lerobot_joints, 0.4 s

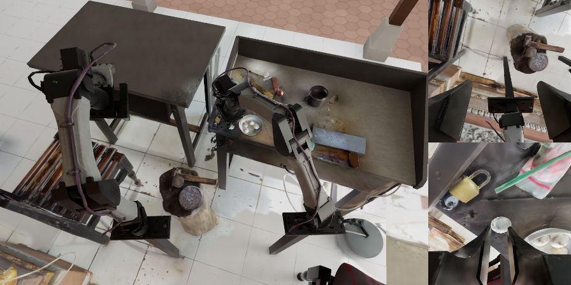R joints 33 137 116 -51 2 4, 423 -33 23, 28 15 -95, 49 -87 1, 22. L joints 10 85 109 -87 6 9, 273 347 302, 48 -2 -88, -1 -100 1, 87. Camera -190 30 929, 50 1 -87, -2 -100 -2
{"right_j1.pos": 33.5, "right_j2.pos": 136.7, "right_j3.pos": 116.2, "right_j4.pos": -51.1, "right_j5.pos": 1.9, "right_j6.pos": 4.1, "right_grip.pos": 25, "left_j1.pos": 10.1, "left_j2.pos": 84.7, "left_j3.pos": 109.5, "left_j4.pos": -86.9, "left_j5.pos": 5.8, "left_j6.pos": 9.3, "left_grip.pos": 100}

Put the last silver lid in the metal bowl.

{"right_j1.pos": 33.1, "right_j2.pos": 136.8, "right_j3.pos": 116.1, "right_j4.pos": -50.6, "right_j5.pos": 1.6, "right_j6.pos": 4.0, "right_grip.pos": 26, "left_j1.pos": 10.1, "left_j2.pos": 84.7, "left_j3.pos": 109.5, "left_j4.pos": -86.9, "left_j5.pos": 5.8, "left_j6.pos": 9.3, "left_grip.pos": 100}
